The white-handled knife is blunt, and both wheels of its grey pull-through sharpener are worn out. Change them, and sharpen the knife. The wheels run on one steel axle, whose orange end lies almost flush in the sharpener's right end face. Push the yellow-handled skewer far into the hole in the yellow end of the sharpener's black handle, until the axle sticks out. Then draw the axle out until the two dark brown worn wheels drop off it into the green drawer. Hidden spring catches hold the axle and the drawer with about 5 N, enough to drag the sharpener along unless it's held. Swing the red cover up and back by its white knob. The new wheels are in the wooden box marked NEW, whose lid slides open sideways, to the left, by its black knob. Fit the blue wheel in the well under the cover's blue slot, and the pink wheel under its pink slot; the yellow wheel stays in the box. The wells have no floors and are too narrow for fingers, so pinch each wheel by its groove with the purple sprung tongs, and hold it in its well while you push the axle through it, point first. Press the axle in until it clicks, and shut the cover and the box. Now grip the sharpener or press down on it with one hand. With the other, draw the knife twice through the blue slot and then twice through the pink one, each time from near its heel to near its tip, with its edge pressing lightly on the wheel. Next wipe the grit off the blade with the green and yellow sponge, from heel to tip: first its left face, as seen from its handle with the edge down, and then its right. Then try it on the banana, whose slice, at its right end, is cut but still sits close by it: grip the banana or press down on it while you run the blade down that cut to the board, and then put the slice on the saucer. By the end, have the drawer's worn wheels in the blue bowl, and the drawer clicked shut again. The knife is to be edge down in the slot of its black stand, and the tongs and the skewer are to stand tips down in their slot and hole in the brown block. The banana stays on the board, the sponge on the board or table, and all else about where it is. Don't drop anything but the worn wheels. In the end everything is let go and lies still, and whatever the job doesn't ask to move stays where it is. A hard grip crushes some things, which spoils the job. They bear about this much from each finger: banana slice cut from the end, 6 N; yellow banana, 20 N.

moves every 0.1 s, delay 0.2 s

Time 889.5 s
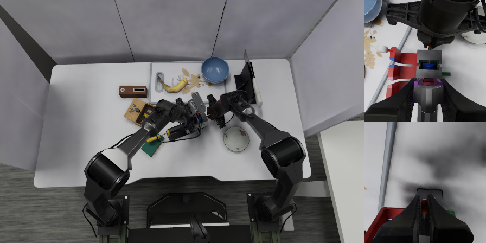C573 R528734334481598510536517408008 L510715327541590518539500408029

R497499500 L500499500500500500504
R498499500
R498499501 L500499500500501500490
R498499501
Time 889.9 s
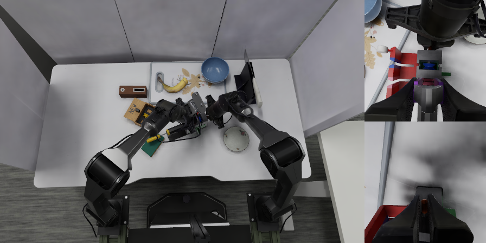C573 R528734334481598510536517408008 L510715327541590518539500408029

R498499501 L500499500500500500504
R498499500
L500499500500500500490
hold
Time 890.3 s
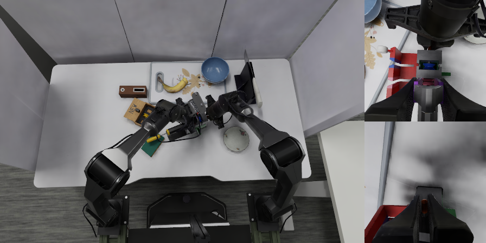C573 R528734334481598510536517408008 L510715327541590518539500408029

L500499500500500500504
hold
L500499500500500500490
hold
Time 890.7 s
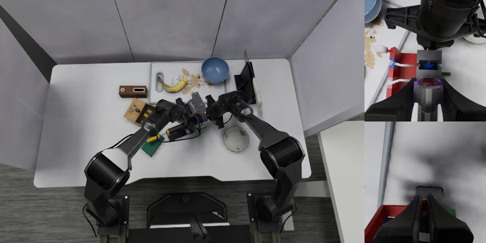C573 R528734334481598510537517409008 L510716327541590517539500408029

L500499501500500500504
hold
L501499501500500500490
R500500501500500500512 L501499501500500500514
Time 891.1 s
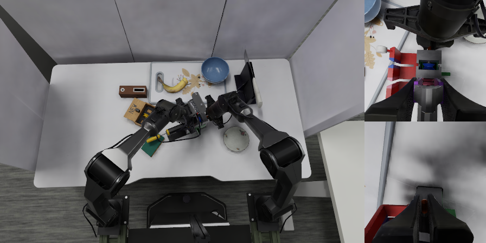C573 R527734334481598510537517409008 L510716327541590517539500408029

R500500501500500500512
R500500500500500500508 L501499501500500500496
R502502499 L500501500500500500490
R503502498 L499502499499500500495
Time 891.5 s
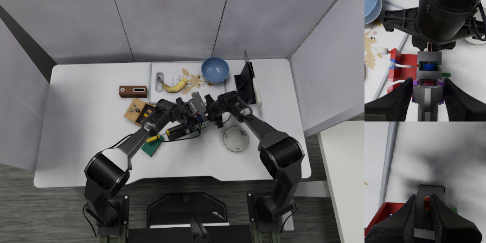C573 R526733335480597511537518409019 L510715328541589518539501408034

R503502498 L499502499
R503503498 L499502499
R503503498 L499502499
R503503498 L499502499
R503503498 L499502499
R509501500 L499496499
R515499503 L499490499
R519495504500496500500 L500482499
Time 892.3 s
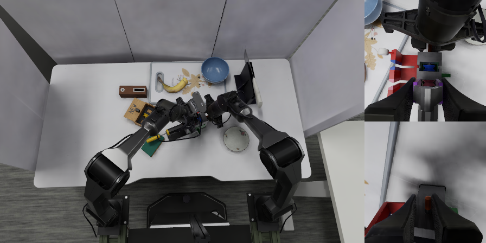C573 R527733335480597512537519409019 L510715327541590517538500408032

R522491504502492500500 L500475500
R517487502505482502500 L498464501
R511485498507474503500 L497456501
R507487495509468503500 L487458513502492500500
